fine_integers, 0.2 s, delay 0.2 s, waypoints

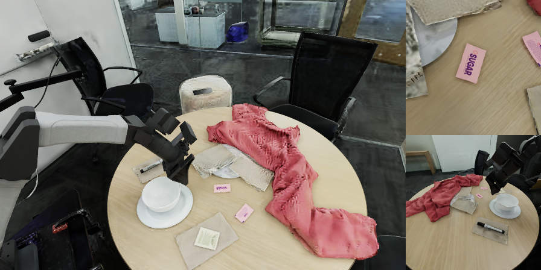R 529 -11 100, 52 -28 -80, -29 -95 15, 49. Camera 345 -495 689, 38 68 -63, 84 -54 -8
52915,-1083,9982,27633,-3454,8559,4923

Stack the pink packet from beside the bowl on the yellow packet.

56548,-3393,8797,27742,-6060,7925,6185
